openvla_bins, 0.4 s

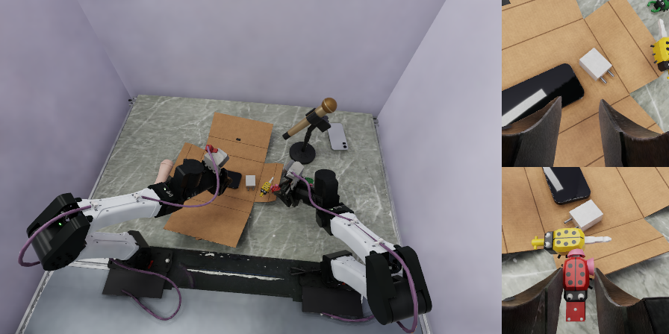R 94 76 917, -76 -28 58, 57 -72 39, 30. L -84 33 913, 64 -34 69, 73 54 -41, 36. Camera 924, 2 -53 -85

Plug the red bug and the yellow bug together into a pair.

162 142 138 127 105 92 0 127 129 129 127 127 127 103
